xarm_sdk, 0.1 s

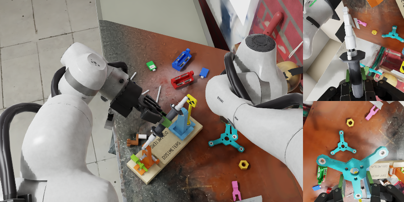R 452 -308 245, 0 1 -100, -60 80 1, 47. L 460 -103 286, -56 -68 -47, 77 -22 -60, 23. Camera 2 62 1208, 50 -13 -86, -25 -97 0
right.set_servo_cartesian([451.8, -307.7, 245.3, 179.5, 0.3, -142.9])
right.set_gripper_position(453)
left.set_servo_cartesian([459.7, -102.7, 286.0, -128.5, 40.4, 113.1])
left.set_gripper_position(223)

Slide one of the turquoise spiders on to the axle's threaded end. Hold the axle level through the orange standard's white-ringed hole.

right.set_servo_cartesian([472.1, -281.4, 265.6, 179.7, -0.1, -139.5])
right.set_gripper_position(65)
left.set_servo_cartesian([481.2, -91.8, 299.1, -125.1, 46.4, 114.5])
left.set_gripper_position(2)
